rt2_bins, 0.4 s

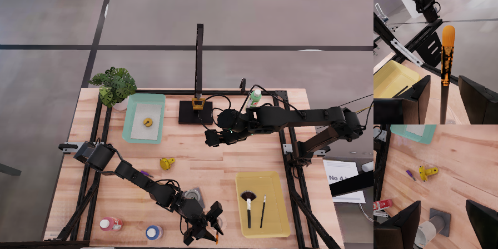R 7 -73 233, 2 59 -81, 33 -77 -55, 49. L -309 -88 123, -55 -75 -38, -61 67 -43, 31. Camera -296 12 1025, 43 2 -90, 1 -100 -1

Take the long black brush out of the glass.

0 128 128 128 128 128 128 95 129 130 127 127 129 128 255
